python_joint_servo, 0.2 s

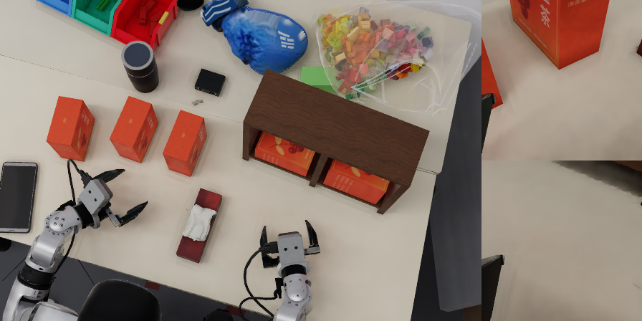R joints -4 -32 -10 -19 18 38 27, 323 -191 46, 84 36 -41, 42 -90 7, 82. L joints -4 34 8 -25 -26 37 -34, 303 138 67, 76 -56 -32, -59 -81 2, 82. Camera 42 -174 1392, 28 8 -96, 30 -95 0
right.servo_j([-0.076, -0.555, -0.182, -0.325, 0.318, 0.656, 0.464])
right.gripper.move(0.082)
left.servo_j([-0.077, 0.589, 0.148, -0.439, -0.446, 0.638, -0.599])
left.gripper.move(0.082)

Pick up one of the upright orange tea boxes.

right.servo_j([-0.131, -0.683, -0.146, -0.351, 0.355, 0.707, 0.610])
left.servo_j([-0.098, 0.505, 0.093, -0.561, -0.419, 0.771, -0.413])
